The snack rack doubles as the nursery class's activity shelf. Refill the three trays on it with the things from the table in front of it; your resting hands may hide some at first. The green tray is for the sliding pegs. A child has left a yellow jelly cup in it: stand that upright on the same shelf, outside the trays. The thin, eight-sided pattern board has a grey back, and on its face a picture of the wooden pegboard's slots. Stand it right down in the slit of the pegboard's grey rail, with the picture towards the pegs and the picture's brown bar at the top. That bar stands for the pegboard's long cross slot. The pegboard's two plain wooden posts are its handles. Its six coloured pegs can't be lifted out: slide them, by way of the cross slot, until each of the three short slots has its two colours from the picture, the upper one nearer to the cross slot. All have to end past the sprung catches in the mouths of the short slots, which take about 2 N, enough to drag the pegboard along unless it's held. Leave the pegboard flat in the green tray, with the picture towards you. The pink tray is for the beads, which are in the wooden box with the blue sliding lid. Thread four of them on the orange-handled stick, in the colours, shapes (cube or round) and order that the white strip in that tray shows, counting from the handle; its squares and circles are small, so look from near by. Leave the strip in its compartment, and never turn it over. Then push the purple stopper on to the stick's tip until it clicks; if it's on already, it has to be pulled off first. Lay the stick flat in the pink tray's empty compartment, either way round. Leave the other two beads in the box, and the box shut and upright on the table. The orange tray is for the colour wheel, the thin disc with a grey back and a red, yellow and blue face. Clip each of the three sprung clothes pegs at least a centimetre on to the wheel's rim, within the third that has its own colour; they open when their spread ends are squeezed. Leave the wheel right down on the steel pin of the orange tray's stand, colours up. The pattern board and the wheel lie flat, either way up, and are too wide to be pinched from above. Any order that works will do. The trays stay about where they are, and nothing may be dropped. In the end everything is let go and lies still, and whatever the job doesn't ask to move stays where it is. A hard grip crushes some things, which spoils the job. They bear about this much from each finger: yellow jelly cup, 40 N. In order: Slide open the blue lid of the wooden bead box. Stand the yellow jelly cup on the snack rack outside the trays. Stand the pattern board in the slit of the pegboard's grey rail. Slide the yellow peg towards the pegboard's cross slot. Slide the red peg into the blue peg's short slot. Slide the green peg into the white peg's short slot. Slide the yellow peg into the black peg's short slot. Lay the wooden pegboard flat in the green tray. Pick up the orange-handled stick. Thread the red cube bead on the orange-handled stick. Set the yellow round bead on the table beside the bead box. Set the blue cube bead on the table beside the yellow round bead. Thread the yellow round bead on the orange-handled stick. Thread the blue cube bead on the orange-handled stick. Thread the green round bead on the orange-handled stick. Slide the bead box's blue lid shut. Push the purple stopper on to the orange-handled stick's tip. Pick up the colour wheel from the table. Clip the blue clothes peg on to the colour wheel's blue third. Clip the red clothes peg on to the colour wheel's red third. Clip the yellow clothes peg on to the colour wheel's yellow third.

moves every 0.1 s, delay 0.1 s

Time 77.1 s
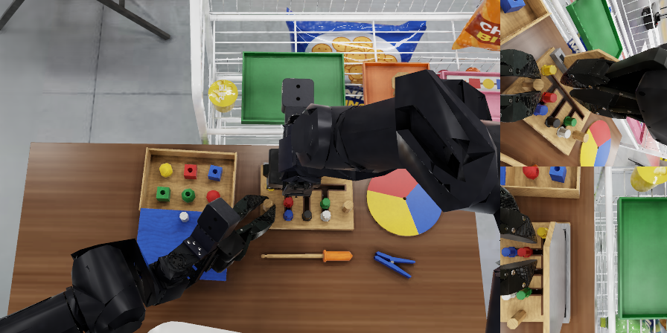C572 R520751320500599510600500499025e561614286 L516755314560554559570500428016e405692233

R487503502e501511503 L496509496
R494506501e505512503 L496509496
R495514499 L496509496
R498520500 L496509496
